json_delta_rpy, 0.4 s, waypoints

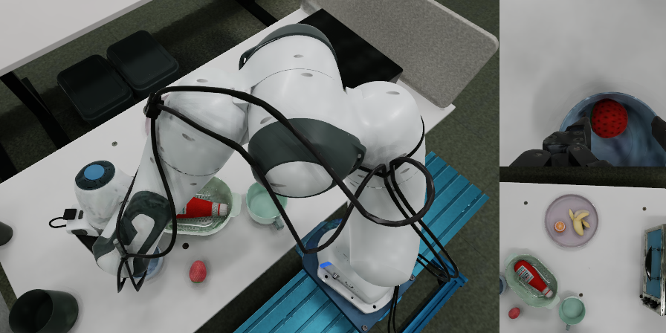R 357 453 92, -5 25 -97, 98 18 0, 52. Camera 7 318 1008, 35 -29 -89, -64 -77 0

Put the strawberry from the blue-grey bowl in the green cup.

{"arm": {"position": {"x": -4.3, "y": -2.5, "z": -65.3}, "rotation": {"roll": -0.1, "pitch": 0.3, "yaw": -0.6}}}
